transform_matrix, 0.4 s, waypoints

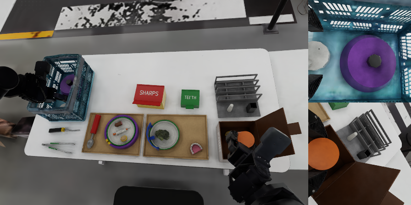R 303 -399 153, 58 -21 -79, -56 -81 -19, 55. L 519 411 78, 20 17 -97, 2 -99 -17, 80. Camera 143 -205 858, 41 16 -90, 4 -99 -16
right matrix: 0.593 -0.560 0.579 0.303 -0.552 -0.806 -0.214 -0.399 0.586 -0.192 -0.787 0.153; gripper: 0.055
left matrix: 0.980 0.019 0.196 0.519 -0.015 -0.986 0.169 0.411 0.197 -0.169 -0.966 0.078; gripper: 0.080

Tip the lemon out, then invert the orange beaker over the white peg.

right matrix: 0.593 -0.560 0.579 0.303 -0.552 -0.806 -0.214 -0.399 0.587 -0.193 -0.787 0.153; gripper: 0.040
left matrix: 0.980 0.016 0.201 0.520 -0.018 -0.986 0.166 0.410 0.201 -0.166 -0.965 0.130
